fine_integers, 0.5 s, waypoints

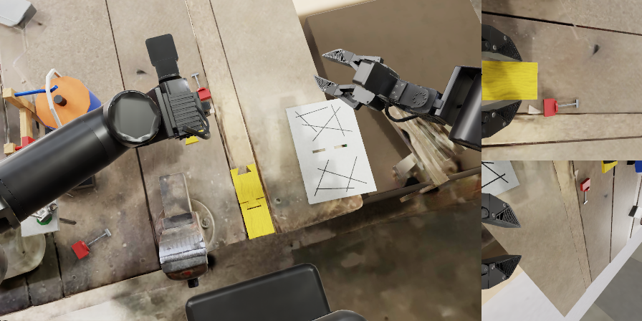R 553 -264 101, 71 41 -57, 68 -61 41, 41. L 535 54 68, 30 1 -96, 3 -100 -1, 57. Camera 206 16 890, 24 -6 -97, -26 -97 0
55287,-26440,10143,-24089,-13834,-14578,4110,53517,5421,6827,-30951,-375,-4691,5744

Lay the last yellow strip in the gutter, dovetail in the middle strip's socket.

55296,-26449,10149,-24090,-13833,-14579,3956,48000,-2085,5527,-31046,32,-5170,1591
